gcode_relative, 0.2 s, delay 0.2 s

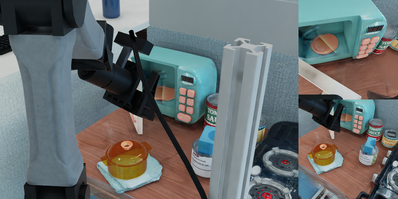R 369 136 69, 77 -18 -61, -20 -98 4, 74. Camera -224 -315 511, 71 51 -48, 58 -81 0

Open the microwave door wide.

G91 G1 X-0.7 Y4.6 Z0.0 A-0.1 B0.4 C7.6 S74.0
